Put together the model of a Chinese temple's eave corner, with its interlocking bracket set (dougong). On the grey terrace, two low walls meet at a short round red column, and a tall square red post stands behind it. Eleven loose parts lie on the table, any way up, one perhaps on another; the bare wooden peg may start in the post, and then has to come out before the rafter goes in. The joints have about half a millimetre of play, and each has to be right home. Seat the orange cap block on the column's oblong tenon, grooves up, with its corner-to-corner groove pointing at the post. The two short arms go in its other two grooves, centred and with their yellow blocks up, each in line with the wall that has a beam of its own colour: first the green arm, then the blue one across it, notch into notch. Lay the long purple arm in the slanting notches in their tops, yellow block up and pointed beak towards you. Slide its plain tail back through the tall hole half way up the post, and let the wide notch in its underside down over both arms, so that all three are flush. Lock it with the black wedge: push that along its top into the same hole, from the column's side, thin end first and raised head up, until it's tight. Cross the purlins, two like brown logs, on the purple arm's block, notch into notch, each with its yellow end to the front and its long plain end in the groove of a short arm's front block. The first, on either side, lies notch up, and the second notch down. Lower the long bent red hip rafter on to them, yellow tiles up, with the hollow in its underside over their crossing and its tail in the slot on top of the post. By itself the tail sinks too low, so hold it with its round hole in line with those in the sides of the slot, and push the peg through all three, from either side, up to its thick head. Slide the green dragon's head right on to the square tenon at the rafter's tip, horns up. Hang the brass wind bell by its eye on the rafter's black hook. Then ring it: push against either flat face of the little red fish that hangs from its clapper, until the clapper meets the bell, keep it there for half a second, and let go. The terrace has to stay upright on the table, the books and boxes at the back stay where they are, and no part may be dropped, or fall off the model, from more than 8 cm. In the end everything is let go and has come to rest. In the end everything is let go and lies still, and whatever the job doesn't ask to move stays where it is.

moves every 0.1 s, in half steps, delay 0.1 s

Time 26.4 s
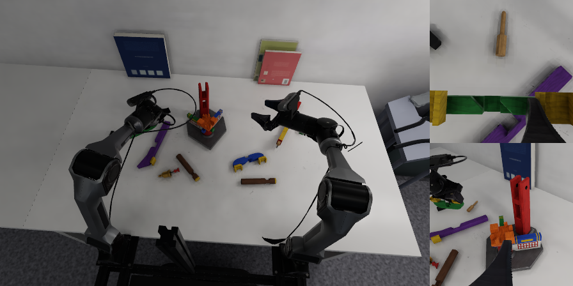C559 R546676391423528557562513577080 L454708401486587547591493541032

L665446503520574494490
L667446499522576494490
L665454492525576498490
L660460490526576501490
L648472487527572503490
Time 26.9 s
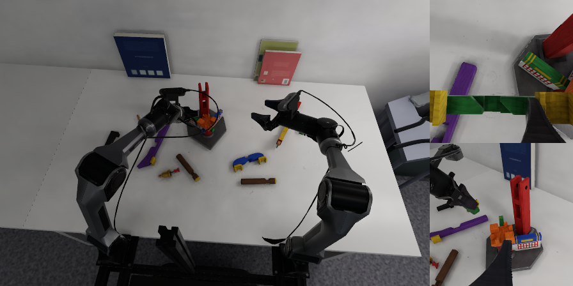C559 R546676391423528557562513577080 L485699400515581557599489489032

L635484487526566505490
L617496488524556504490
L604500487524550504490
L586508488521540503490
L574516491520534500490
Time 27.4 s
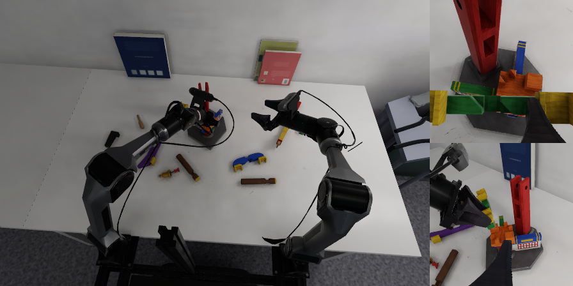C559 R546676391423528557562513577080 L506697397534574558587498451032

L552524497513520499490
L531534499507512499490
L519530497
L512524497
L512514499
